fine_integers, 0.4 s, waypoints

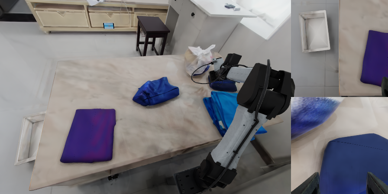R 480 -655 515, 55 -52 -65, -25 -85 47, 53. L 275 336 756, 47 0 -88, 2 -100 1, 98. Camera 55 -1 1011, 54 -24 -80, -25 -96 12
47974,-65509,51531,24459,-1090,8551,5271,27549,33624,75552,30376,363,7667,9820

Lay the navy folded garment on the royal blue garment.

47458,-65794,45898,25019,-1181,7538,5376,27549,33631,75560,30372,371,7694,9820
